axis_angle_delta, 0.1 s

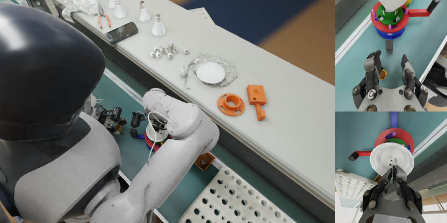R 360 2 167, 1 1 -100, 81 58 1, 0. L 247 161 110, 46 -64 -62, -82 -58 0, 51. Camera 64 -334 1065, 38 35 -85, 68 -74 0

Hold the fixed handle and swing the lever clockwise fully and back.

right position: 0.2 0.2 -1.5; rotation: -0.45 0.89 -0.08 0.3
left position: 0.0 0.0 0.0; rotation: -0.33 0.94 -0.09 0.1; gripper: 5.2
